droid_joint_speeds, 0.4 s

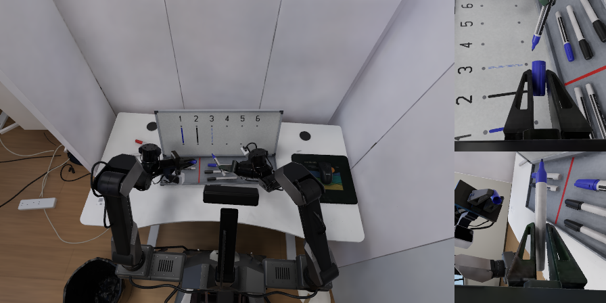R joints 34 129 -60 -45 38 51, 369 41 116, 22 91 -35, 18 -39 -90, 12. L joints -5 111 -32 -52 -51 96, 369 170 150, 47 -81 -35, -47 10 -88, 15. Camera -109 5 1059, 51 2 -86, 8 -100 3

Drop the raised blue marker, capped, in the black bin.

[-0.14, -0.13, -0.45, 1.27, 0.35, -1.36, 1.00, 0.00, 0.00, 0.00, 0.00, 0.00, 0.00, 1.00]
